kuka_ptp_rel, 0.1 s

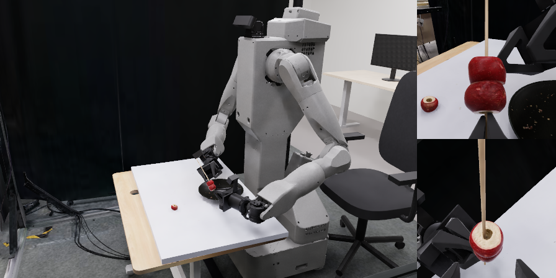R joints -18 -17 65 94 -59 -5 7, 418 277 127, 34 94 -5, 75 -30 -59, 40. L joints -20 32 13 -88 34 -15 78, 419 349 99, 42 -91 -1, -91 -42 -1, 1. Camera 872 1497 780, -32 -88 -34, -94 34 0

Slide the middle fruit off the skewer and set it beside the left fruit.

R: PTP_REL {A1 -0.15, A2 0.33, A3 0.05, A4 -0.40, A5 0.02, A6 0.01, A7 0.02}
R: GRIP(40.7)
L: GRIP(0.0)
